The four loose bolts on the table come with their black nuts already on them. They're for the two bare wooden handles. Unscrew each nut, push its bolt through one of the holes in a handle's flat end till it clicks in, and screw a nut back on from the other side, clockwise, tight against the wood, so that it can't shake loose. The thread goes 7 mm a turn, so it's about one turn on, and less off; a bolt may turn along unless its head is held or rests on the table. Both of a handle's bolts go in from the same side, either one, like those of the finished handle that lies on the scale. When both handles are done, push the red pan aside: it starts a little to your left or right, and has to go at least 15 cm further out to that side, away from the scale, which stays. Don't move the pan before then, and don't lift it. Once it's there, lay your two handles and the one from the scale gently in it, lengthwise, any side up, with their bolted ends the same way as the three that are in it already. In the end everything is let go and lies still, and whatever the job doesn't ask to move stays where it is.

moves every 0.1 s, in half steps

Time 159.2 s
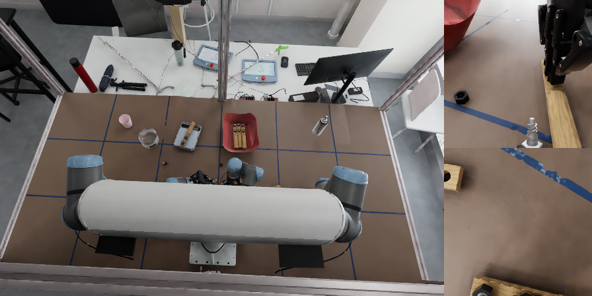C565 R521894370500600500412500452026 L491897371575562523530500405020

R500464500500502500512 L495464514
R498436498 L495434514
R505418491500486502500 L489382511501502492490
R513412485500472502500 L483338510505502484490
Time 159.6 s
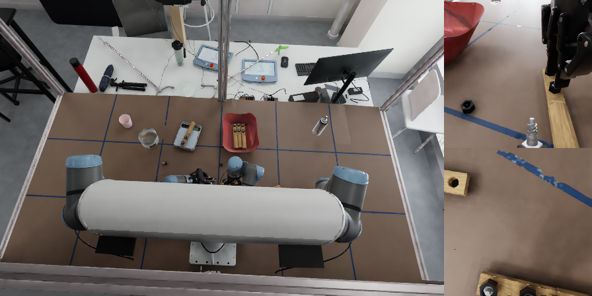C565 R521888370501600500413500451032 L491889372576561523529500404020

R531430467500442502509 L469300509509506463490
R550452451500414502509 L455274510513508447490
R568472434500386502509 L439274512518510428490
R581486420500364500509 L427284513522512416490
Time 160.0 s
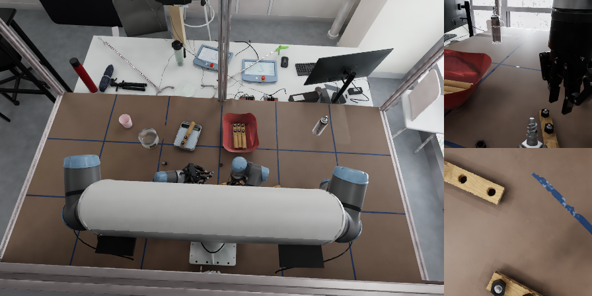C565 R527882365500600500432500427039 L487864374587543523526499404020

R588492412500350500500 L425326513522510416490
R592496407500342500500 L427368511523510420490
R586496412500350500500 L439416510518506436490
R581498418500360502500 L453450510514504453490
